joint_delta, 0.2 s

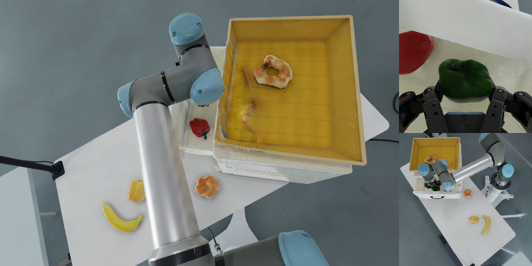R joints 109 -119 -66 -84 90 -78, 706 106 235, 0 0 -100, 99 14 0, 64. Camera 349 -4 890, 31 18 -93, 5 -98 -17

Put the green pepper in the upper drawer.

R500490455554500501461
